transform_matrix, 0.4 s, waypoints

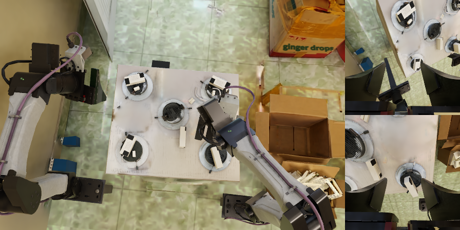R 220 -150 96, 35 -1 -94, -11 -99 -3, 82. L 294 250 187, 38 -42 -82, -24 -91 35, 85. Camera 31 -28 1037, 25 3 -97, 11 -99 0
right matrix: 0.931 -0.108 0.348 0.220 -0.112 -0.994 -0.011 -0.150 0.347 -0.029 -0.937 0.096; gripper: 0.082
left matrix: 0.891 -0.243 0.383 0.294 -0.067 -0.906 -0.418 0.250 0.449 0.347 -0.824 0.187; gripper: 0.085

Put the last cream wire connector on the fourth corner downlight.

right matrix: 0.924 -0.356 0.136 0.274 -0.358 -0.934 -0.013 -0.117 0.132 -0.037 -0.991 0.089; gripper: 0.060
left matrix: 0.891 -0.243 0.384 0.294 -0.067 -0.906 -0.418 0.249 0.449 0.347 -0.823 0.187
